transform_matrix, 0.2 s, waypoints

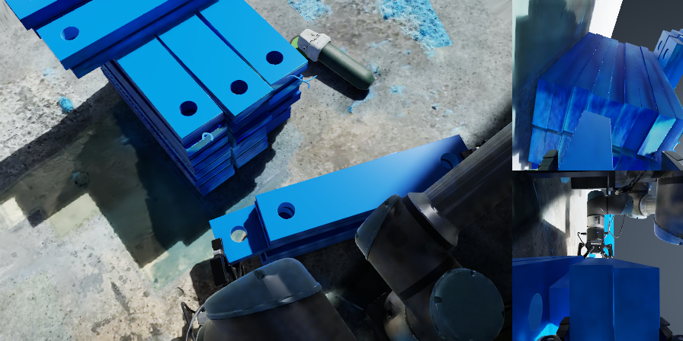R 208 -638 185, 28 96 -3, 1 3 100, 69. L 376 -72 138, 93 -38 -1, 12 27 95, 87. Camera 121 13 1100, 34 -24 -91, -57 -82 0
right matrix: -0.960 0.011 0.278 0.208 0.279 0.030 0.960 -0.638 0.002 0.999 -0.032 0.185; gripper: 0.069
left matrix: 0.358 0.119 0.926 0.376 0.885 0.273 -0.377 -0.072 -0.298 0.955 -0.007 0.138; gripper: 0.087

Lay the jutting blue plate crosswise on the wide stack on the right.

right matrix: -0.959 0.014 0.283 0.205 0.284 0.044 0.958 -0.648 0.001 0.999 -0.046 0.182; gripper: 0.028
left matrix: 0.358 0.119 0.926 0.376 0.885 0.273 -0.377 -0.071 -0.297 0.955 -0.007 0.137; gripper: 0.088
